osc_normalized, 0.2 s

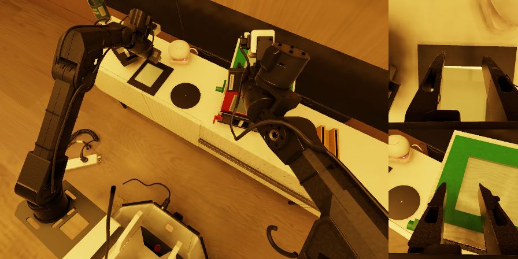R 524 28 557, 79 42 -44, 49 -87 6, 31. L 578 421 328, 53 6 -85, 6 -100 -4, 37. Camera 183 -33 919, 32 21 -92, 54 -84 0

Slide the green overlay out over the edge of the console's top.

[0.042, 0.045, -0.006, 0.011, -0.035, -0.023, 0.40, 0.046, 0.017, -0.033, -0.017, -0.033, 0.017, 0.29]
